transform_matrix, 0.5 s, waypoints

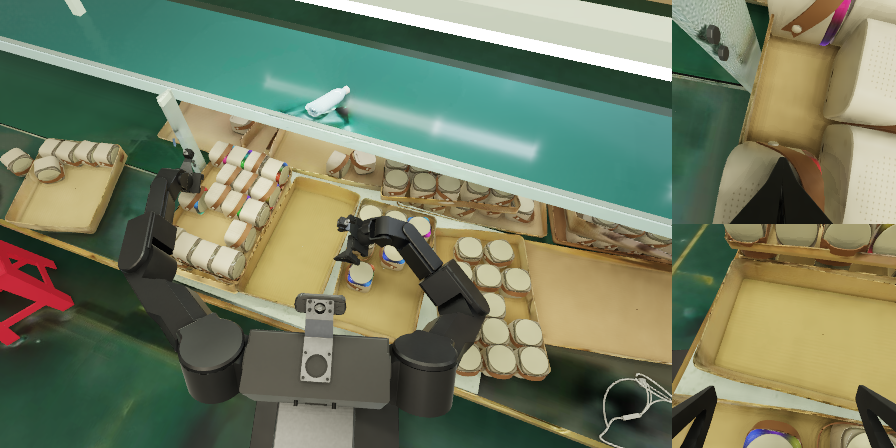R 411 -21 230, 3 75 -66, 100 -6 -1, 99. L 627 486 198, 49 -6 -87, -10 -99 1, 0. Camera -130 -40 1279, 50 3 -86, 6 -100 0
right matrix: 0.050 0.998 0.034 0.411 0.656 -0.059 0.752 -0.021 0.753 -0.015 -0.658 0.230; gripper: 0.099
left matrix: 0.863 -0.102 0.495 0.627 -0.082 -0.995 -0.062 0.486 0.499 0.013 -0.867 0.198; gripper: 0.000

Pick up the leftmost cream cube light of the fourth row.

right matrix: 0.020 1.000 0.000 0.424 0.585 -0.012 0.811 0.009 0.811 -0.016 -0.585 0.260; gripper: 0.100
left matrix: 0.878 -0.190 0.439 0.593 -0.173 -0.982 -0.079 0.498 0.446 -0.006 -0.895 0.194
